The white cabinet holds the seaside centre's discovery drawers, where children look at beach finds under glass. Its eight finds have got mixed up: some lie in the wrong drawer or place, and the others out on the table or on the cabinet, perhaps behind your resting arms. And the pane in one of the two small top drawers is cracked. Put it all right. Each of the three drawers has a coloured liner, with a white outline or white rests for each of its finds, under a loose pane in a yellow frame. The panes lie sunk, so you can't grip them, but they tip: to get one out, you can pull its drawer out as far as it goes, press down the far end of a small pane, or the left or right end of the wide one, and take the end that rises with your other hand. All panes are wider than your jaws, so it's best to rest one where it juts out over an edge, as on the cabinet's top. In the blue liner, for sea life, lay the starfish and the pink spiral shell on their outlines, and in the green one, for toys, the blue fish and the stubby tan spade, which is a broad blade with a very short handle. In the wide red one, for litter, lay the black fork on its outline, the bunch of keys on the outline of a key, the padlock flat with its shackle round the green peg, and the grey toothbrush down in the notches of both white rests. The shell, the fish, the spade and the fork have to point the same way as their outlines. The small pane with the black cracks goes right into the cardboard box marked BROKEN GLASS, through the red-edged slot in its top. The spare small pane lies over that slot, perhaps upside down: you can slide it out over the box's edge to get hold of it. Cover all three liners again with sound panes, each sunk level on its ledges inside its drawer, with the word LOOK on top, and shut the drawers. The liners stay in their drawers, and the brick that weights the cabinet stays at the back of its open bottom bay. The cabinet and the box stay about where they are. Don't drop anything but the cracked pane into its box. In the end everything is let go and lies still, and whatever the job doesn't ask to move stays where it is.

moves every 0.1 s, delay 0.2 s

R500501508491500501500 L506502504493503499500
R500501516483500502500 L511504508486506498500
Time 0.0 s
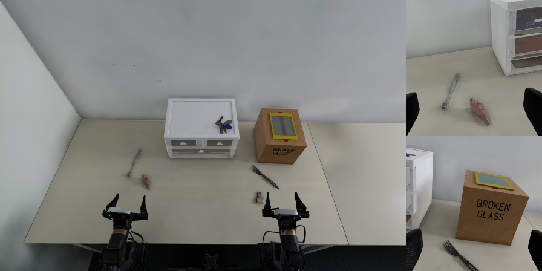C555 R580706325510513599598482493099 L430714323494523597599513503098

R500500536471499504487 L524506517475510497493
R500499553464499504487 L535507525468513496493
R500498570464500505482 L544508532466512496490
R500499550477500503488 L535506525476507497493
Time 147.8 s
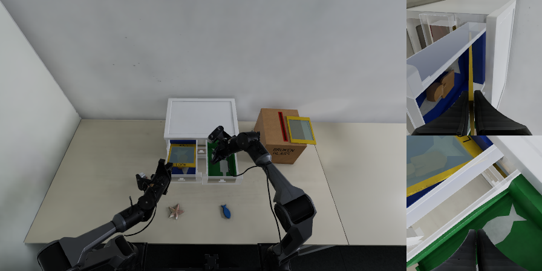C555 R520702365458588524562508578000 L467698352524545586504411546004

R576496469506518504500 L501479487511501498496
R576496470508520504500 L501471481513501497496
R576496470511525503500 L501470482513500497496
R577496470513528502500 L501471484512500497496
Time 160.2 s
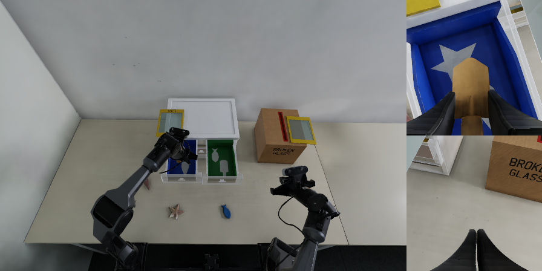C555 R580700338486574566598499522000 L479703366502593537597507476028

L514495497502499499490
L528491495504499498490
L550485492507495495490
L565482490510492493490
L574491490510489492490
L577499490510487492490
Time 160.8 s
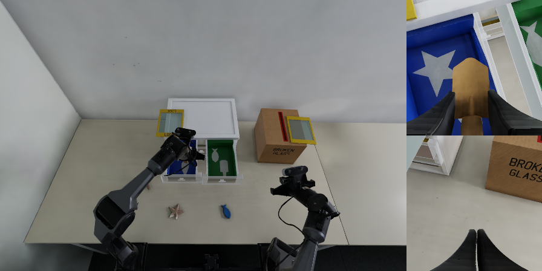C555 R580700338486574566598499522000 L492697363507590544598502480028

L574510491508486492490
L571517492508486492490
L552526495505488495490
L535533498504491497490
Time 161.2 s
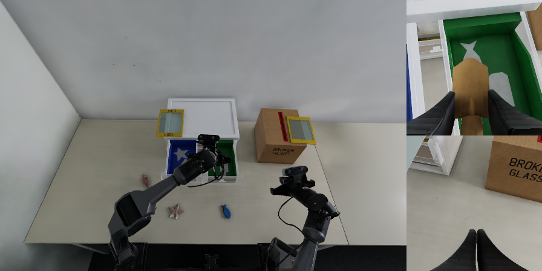C555 R580700338486574566598499522000 L518697359509584554600494493028

L518538501502494500490
L509541503501496502490
L503536502500498503490
L502529501
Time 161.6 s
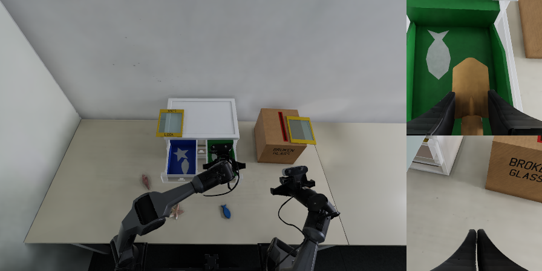C555 R580700338486574566598499522000 L526707358506583556600491502028

L503518500
L503511500
L502509500
L502509500
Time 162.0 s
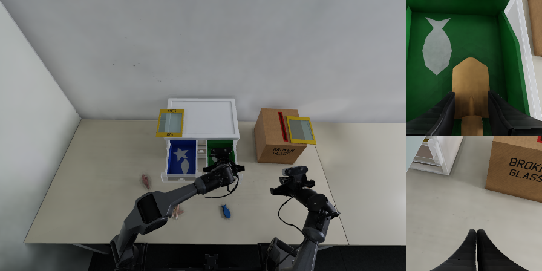C555 R580700338486574566598499522000 L526712358505583556600492504028

L502509500501501502515
L502509500501501502515
L502508500501501501512
L501505499
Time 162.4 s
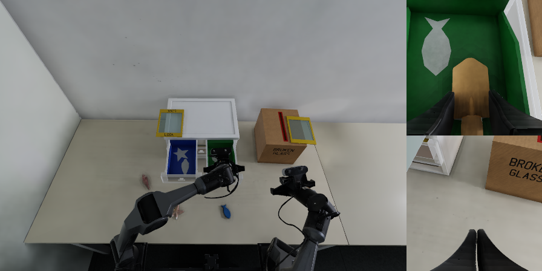C555 R580700338486574566598499522000 L526713359504583556600493503041

L501502500
hold
hold
hold
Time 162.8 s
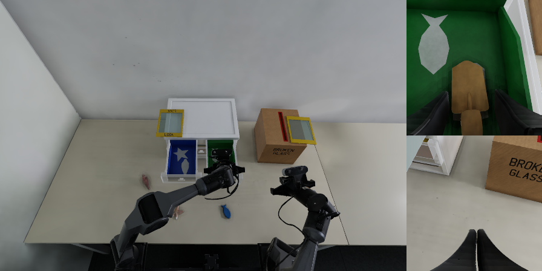C555 R580700338486574566598499522000 L526714358504582557600493502042

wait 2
R490508497497500502514 L499487496
R481517494493499504507 L498475492
R466533487486499506507 L489458493501501498500
R458544482481499506500 L480445494502501496500
R453551479479498503511 L456449497501500495500
R452553479479497500508 L437459498500499496500
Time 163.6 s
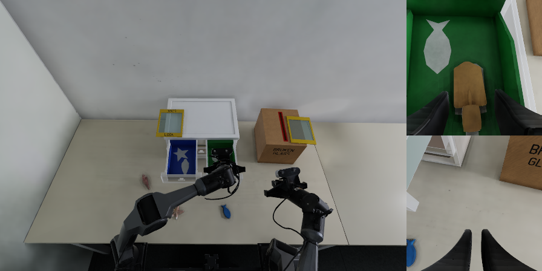C555 R570708334479581555597508525011 L525705356505582558600493501042

R452552480481496496512 L420477501498497498500
R452553481482495493508 L416489502498496499500
R452553482485495489511 L416496501498494498500
R452553482488495487508 L417498500499492497500
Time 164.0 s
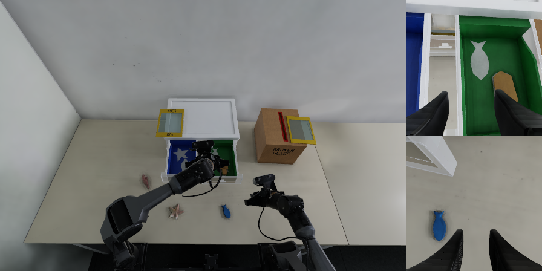C555 R552725326477591534595513529026 L502695357506582557599490504042

R455548484493496488510 L418498500501489496500
R459544486496497489507 L418498501502488495500
R470532490498498492505 L417499501504485495500
R479522494500499495500 L418500500504484495500
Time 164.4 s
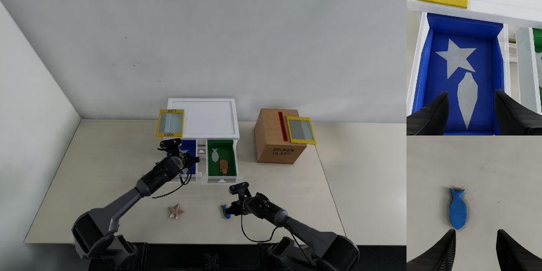C555 R537742320490597520594503533040 L473695358501582558598487516042

R487510499 L423516500501484497500
R492504502 L429530499497485499500
R495501503 L447552499490489501500
R496500502 L462565498485493502500
